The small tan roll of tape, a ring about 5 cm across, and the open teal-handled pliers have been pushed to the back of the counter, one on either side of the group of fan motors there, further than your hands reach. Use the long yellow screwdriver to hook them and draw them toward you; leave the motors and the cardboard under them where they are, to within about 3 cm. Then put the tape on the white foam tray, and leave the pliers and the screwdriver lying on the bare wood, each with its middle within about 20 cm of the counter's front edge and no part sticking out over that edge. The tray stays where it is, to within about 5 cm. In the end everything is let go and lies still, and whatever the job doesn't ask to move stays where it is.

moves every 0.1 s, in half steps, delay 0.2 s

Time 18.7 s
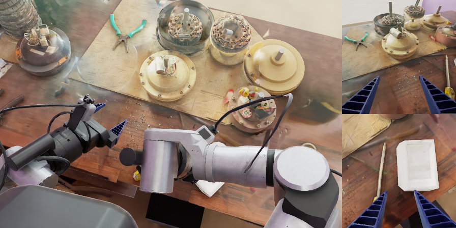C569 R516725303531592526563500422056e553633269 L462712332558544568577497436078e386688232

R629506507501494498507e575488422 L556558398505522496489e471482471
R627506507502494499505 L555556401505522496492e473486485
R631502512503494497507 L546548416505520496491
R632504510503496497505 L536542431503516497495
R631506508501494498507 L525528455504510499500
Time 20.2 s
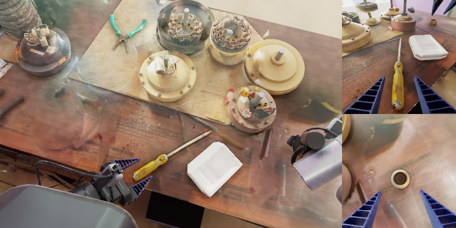C569 R599728310531588535575500434079e580623235 L481729299577534553557500418059e378683223

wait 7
L501518504500502500494
L502532506500504500494
L499532504
L499524502
L501522502500502500500
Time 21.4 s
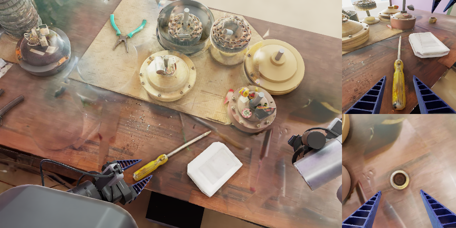C569 R599728310531588535575500434079e580624235 L481733300578534552555500417054e378684226

L500520500
L500516500
L500516500
L501512502
L500510500
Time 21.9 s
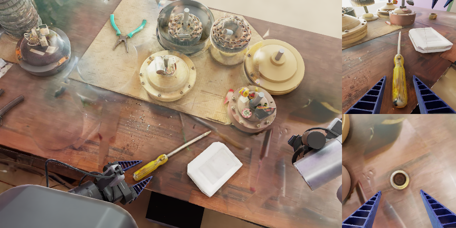C569 R599728310531588535575500434079e580624235 L481738300579534551554501416054e378684229

L502512499
L502510499
L502504499498500501460
L502498501498500499460
L502496501499500498460
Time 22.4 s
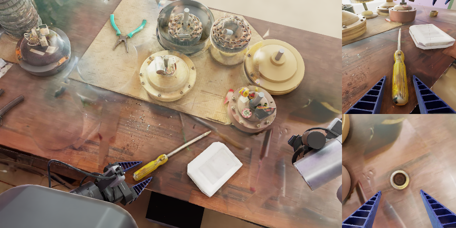C569 R599728310531588535575500434079e580624235 L481741300579534551554501416048e378685230

L502498499500500500476
L502498499500500500476
L501498502500500500476
L501496502
hold
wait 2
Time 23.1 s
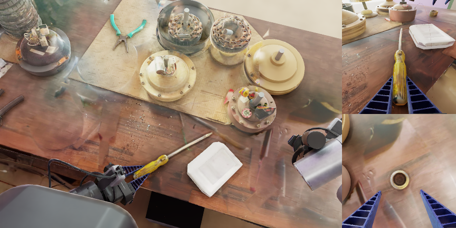C569 R599728310531588535575500434079e580624235 L481741300579535551554500416025e378685231

hold
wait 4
L502486499
L500470500
L490434501499498496490
L480410502497496497490
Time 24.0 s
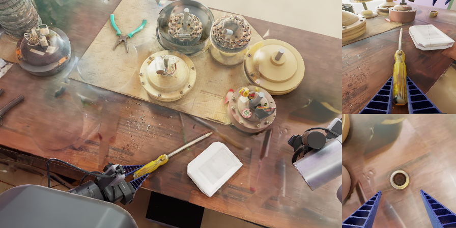C569 R599728310531588535575500434079e580624235 L481739300579535551554500416025e377684229

L440420509485486492490
L400440514475476486490
L378460517469472486490
L378460518469470486490
L382460526469470486490
